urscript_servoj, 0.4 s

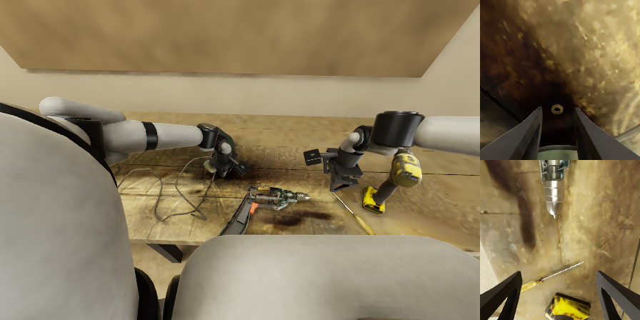R joints -63 81 -72 -137 4 51 -61, 365 -236 132, -1 1 -100, 99 -13 -2, 71. L joints -63 38 -80 -91 -17 9 -64, 488 119 17, 0 1 -100, -79 61 1, 31. Torso joints 702. Base. Camera 62 61 535, 69 -1 -72, 0 -100 1
servoj([-1.1053, 1.4174, -1.2592, -2.3830, 0.0767, 0.8877, -1.0589]) # right
rq_move(53) # right
servoj([-1.0966, 0.6707, -1.3880, -1.5859, -0.3017, 0.1628, -1.1205]) # left
rq_move(167) # left
set_torso([0.702])
set_base([0.000, 0.000, 0.0000])

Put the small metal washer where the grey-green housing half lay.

rq_move(50) # right
servoj([-1.0864, 0.6633, -1.3886, -1.5752, -0.3089, 0.1628, -1.1140]) # left
rq_move(165) # left
